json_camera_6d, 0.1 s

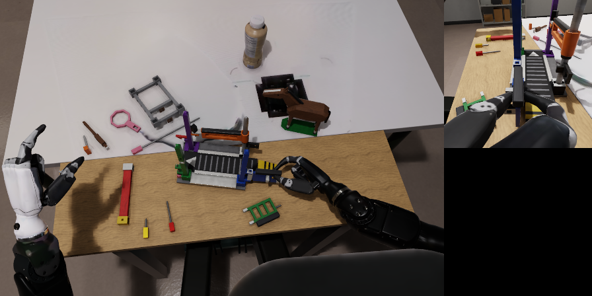R 133 64 849, -94 10 32, 7 -88 46, 12, tips -1 98 169, -1 134 177, -14 100 120, -32 100 120, -50 102 118. L -295 -5 619, 55 -75 37, -51 -65 -56, 77, tips -2 79 169, -8 165 173, 7 102 116, 26 106 115, 44 111 111. Camera 872, 0 -45 -90
{"right": {"position": [0.133, 0.064, 0.849], "rotation": [-0.330, -0.456, -0.826, 0.069, -0.885, 0.461], "gripper": 0.012, "thumb": [-0.001, 0.098, 0.169], "index": [-0.001, 0.134, 0.177], "middle": [-0.014, 0.100, 0.120], "ring": [-0.032, 0.100, 0.120], "little": [-0.050, 0.102, 0.118]}, "left": {"position": [-0.295, -0.005, 0.619], "rotation": [-0.658, -0.118, 0.744, -0.513, -0.653, -0.558], "gripper": 0.077, "thumb": [-0.002, 0.079, 0.169], "index": [-0.008, 0.165, 0.173], "middle": [0.007, 0.102, 0.116], "ring": [0.026, 0.106, 0.115], "little": [0.044, 0.111, 0.111]}}

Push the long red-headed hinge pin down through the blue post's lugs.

{"right": {"position": [0.133, 0.064, 0.849], "rotation": [-0.330, -0.456, -0.826, 0.069, -0.885, 0.461], "gripper": 0.000, "thumb": [-0.001, 0.097, 0.169], "index": [-0.001, 0.134, 0.177], "middle": [-0.014, 0.100, 0.120], "ring": [-0.032, 0.100, 0.119], "little": [-0.050, 0.102, 0.118]}, "left": {"position": [-0.270, -0.001, 0.632], "rotation": [-0.673, -0.146, 0.725, -0.429, -0.722, -0.543], "gripper": 0.081, "thumb": [-0.002, 0.080, 0.169], "index": [-0.008, 0.165, 0.174], "middle": [0.007, 0.102, 0.116], "ring": [0.026, 0.106, 0.115], "little": [0.044, 0.111, 0.111]}}
